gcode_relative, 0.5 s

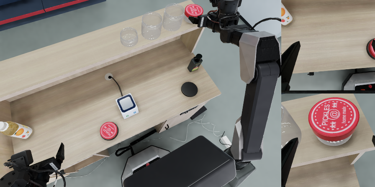R 578 -537 335, 90 -18 -40, -23 -97 -6, 105. L 345 314 260, 81 -11 -58, -13 -99 1, 106. Camera 152 27 846, 36 -20 -91, -48 -88 0

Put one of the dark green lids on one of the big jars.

T1 G91 G1 X-24.7 Y26.8 Z-48.4 A12.3 B9.9 C-12.8 S106.0
T2 G91 G1 X0.0 Y0.0 Z0.0 A0.0 B0.0 C0.0 S106.0
